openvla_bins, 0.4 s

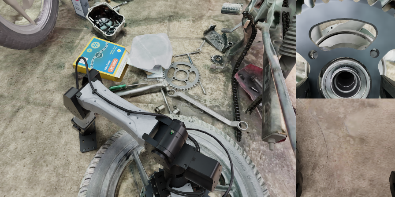R 200 607 166, 49 38 78, 22 82 -54, 98. L 82 275 527, 12 83 55, -96 23 -13, 79. Camera 779, -1 -54 -84

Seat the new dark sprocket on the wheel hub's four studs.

128 128 128 128 128 128 255 128 128 128 127 128 128 98
